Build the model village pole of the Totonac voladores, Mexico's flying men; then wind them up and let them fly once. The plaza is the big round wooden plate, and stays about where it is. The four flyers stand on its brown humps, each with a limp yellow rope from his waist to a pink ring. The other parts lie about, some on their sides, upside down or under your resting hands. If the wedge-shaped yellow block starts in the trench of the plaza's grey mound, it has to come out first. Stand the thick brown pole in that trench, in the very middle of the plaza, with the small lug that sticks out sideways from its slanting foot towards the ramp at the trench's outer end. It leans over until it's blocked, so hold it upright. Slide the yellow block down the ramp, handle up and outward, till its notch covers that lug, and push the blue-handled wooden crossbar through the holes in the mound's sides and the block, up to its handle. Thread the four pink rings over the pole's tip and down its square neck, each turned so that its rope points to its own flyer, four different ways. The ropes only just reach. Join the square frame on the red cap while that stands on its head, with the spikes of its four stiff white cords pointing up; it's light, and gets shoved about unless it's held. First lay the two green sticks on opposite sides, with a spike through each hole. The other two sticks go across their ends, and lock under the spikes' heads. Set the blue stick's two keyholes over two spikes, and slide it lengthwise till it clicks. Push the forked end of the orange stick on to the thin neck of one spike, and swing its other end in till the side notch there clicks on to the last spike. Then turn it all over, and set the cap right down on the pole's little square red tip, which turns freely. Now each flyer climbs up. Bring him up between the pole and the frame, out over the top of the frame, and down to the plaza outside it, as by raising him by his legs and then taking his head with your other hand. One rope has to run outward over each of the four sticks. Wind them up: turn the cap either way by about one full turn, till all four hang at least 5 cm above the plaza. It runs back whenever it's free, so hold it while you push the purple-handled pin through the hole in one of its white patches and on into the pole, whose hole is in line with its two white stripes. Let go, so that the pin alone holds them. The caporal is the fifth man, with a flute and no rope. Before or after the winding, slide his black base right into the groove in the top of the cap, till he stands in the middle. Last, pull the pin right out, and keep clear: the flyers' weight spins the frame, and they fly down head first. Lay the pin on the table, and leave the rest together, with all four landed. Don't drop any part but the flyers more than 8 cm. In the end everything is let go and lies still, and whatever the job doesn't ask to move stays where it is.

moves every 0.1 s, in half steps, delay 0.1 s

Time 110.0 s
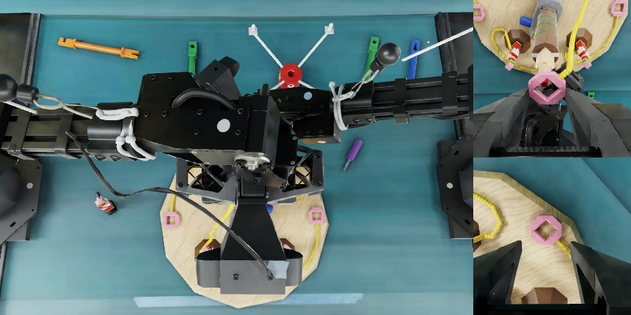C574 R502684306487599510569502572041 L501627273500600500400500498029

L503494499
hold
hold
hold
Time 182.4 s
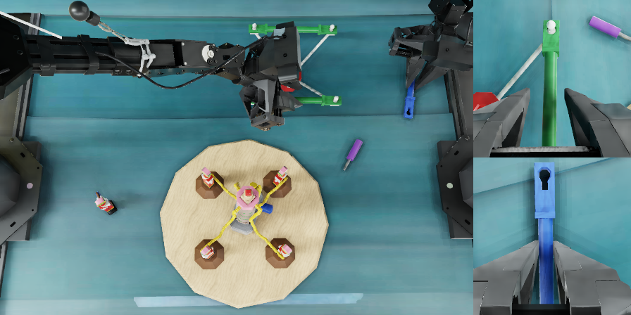C574 R587693342492591459402501522011 L527670326578563502502501400028

R498502499500500500495 L496512498
R498500499500500500495 L496508498
hold
hold
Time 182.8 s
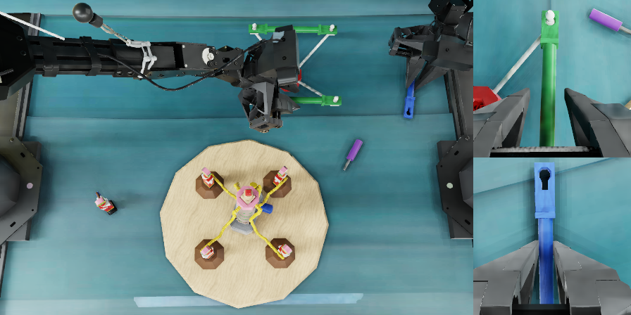C574 R587693342492591459402501522011 L527672326577564502503500400028

R498480499
R498460499
R475448500500496500490
R451444507502494501490
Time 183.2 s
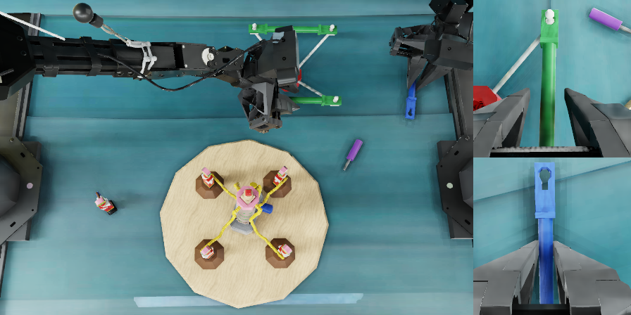C574 R586691340492590457402502521011 L527672325577564502502501400028

R432444509504490502490
R450458509505494503490
R450458512506496501490
R443452512504496502490
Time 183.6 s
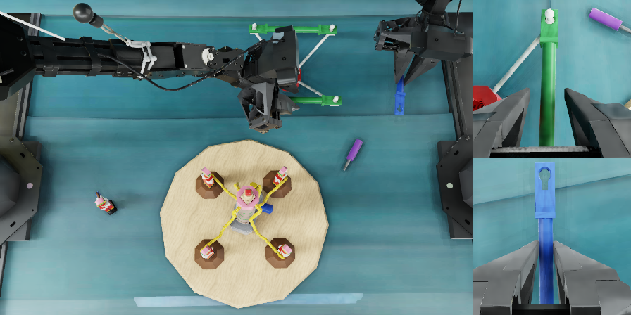C574 R577684340495590457401502515011 L527672325577564502502501400028

R428444511505492503490
R448456508505494503490
R450458509504494502490 L501498498500500500477
R442452510504494502490 L501500498500502500477
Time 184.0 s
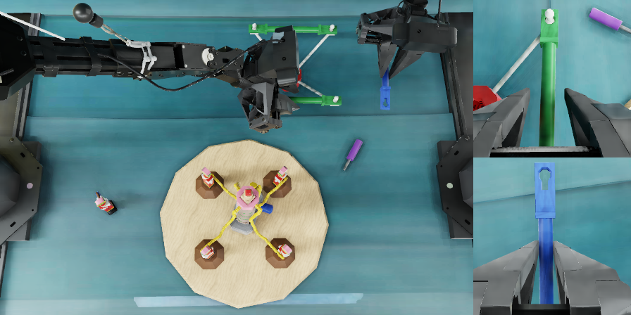C574 R568678340497590457401501511011 L527672325577564502502501400023

R429446509504492502490 L502498501500500500489
R449462506502494501490 L502498501500500500495
R451462507502496501490 L502500501500500500495
R444456511502496501490 L502498501500500500495
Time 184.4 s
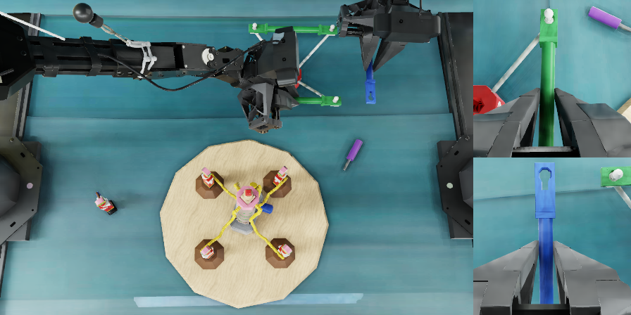C574 R558671340499590457400501506011 L527672325577564502502501400011

R434450508504494502490
R448460504504494502490
R456476506503496504490
R459486509501496503490
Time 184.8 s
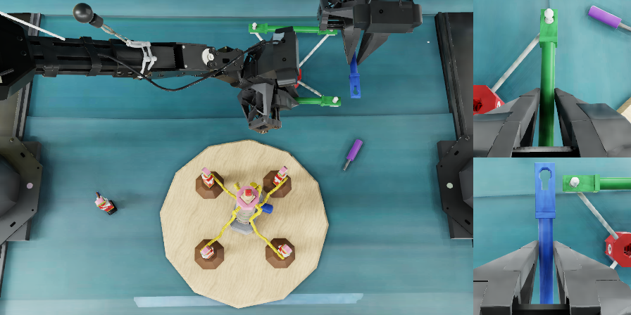C574 R549666340501591458400501501011 L526672325577564502502501400011

R459488509
R467488507504498502490
R478494506
R489500508
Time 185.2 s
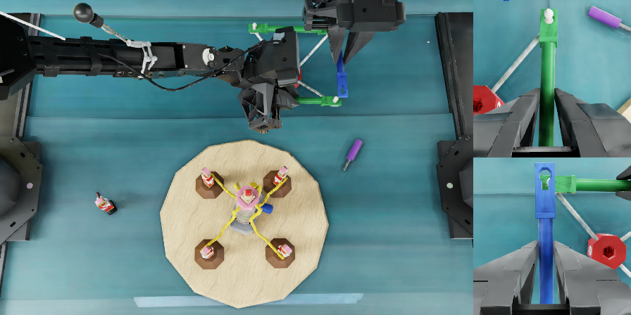C574 R544666340502590457400501498011 L527672325577564502502501400011

R493504510
R495506509
R497508505
R497510505
